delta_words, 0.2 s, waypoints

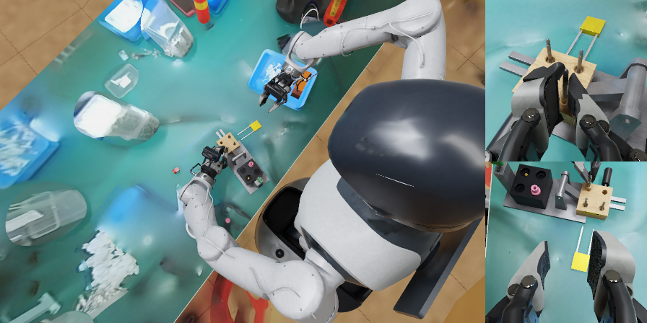R 94 938 401, -52 58 -63, -77 0 64, 35. L -64 1106 281, 48 23 85, 87 -2 -49, 3. Camera 1179, 1 98 20, 100 -1 0

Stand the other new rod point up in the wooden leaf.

R right 0 tipaway 0 close 1 L down 4 tipaway 0 close 3
